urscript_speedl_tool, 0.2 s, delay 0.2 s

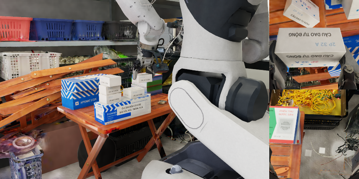R 216 67 1401, -57 57 58, 71 -1 70, 126. L 35 188 1072, -15 96 24, -84 0 -55, 84. Camera 334, 0 22 97, 100 0 0

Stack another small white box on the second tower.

speedl(in_tool([0.000, 0.000, 0.000, 0.00, 0.00, 0.00]), a=5) # right
rq_move(0) # right
speedl(in_tool([0.064, 0.113, -0.021, -0.04, -0.03, -0.19]), a=5) # left
rq_move(124) # left
